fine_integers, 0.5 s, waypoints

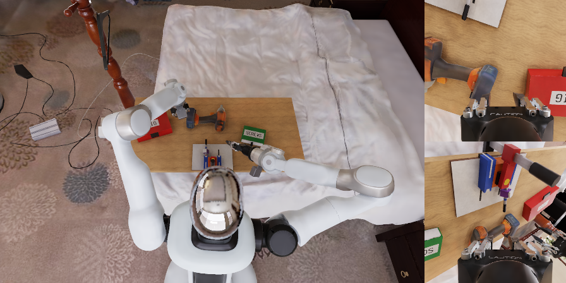R 477 -55 292, 61 58 -53, -20 77 61, 31. L 640 205 279, 32 3 -95, -39 92 -10, 45. Camera -168 6 1376, 51 2 -86, 5 -100 1
47694,-5508,29219,473,22776,8854,3085,64007,20462,27859,-5783,27555,-503,4541

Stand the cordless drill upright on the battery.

47694,-5508,29219,475,22778,8842,3214,66912,13990,25785,-14457,25358,-2435,6880
